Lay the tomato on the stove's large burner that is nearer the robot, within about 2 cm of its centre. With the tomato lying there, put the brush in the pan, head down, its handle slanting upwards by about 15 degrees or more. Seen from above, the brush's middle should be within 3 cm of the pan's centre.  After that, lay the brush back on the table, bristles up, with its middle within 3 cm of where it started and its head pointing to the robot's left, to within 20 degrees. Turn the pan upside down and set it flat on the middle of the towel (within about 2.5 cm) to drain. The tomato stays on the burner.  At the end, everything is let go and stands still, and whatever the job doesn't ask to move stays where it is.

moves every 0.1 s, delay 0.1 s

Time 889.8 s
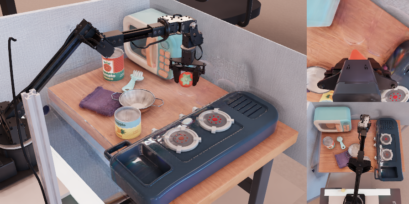C535 R524644480500600499404501528039

hold
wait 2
R498499486
R496497470
R498494463
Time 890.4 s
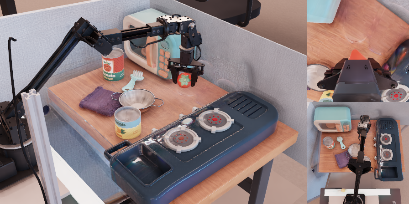C535 R522645478499600498404500527039

R500493460
R499494460
R498495462
R498494462
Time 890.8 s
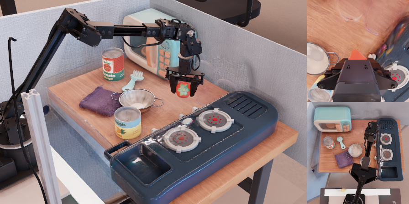C535 R521643463499600498404500527039

R498495461
R498495462
R498496461
R498496460
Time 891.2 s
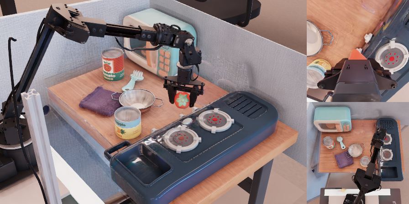C535 R519641449499600498404499527039

R498496461
R498497462
R498499466
R499499470
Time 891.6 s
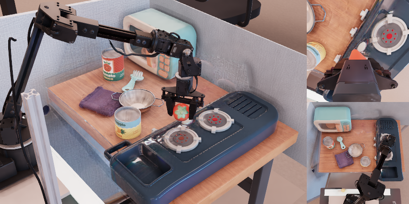C535 R518640436499600498404499527039

R499499475
R500500484
R500505491
R501510493
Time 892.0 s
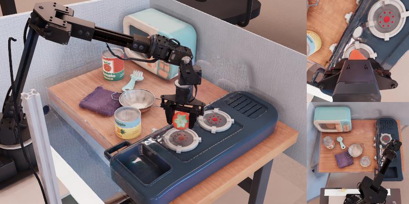C535 R517639428499600499404500528039

R500510494
R500510494
R500511494
R500511495
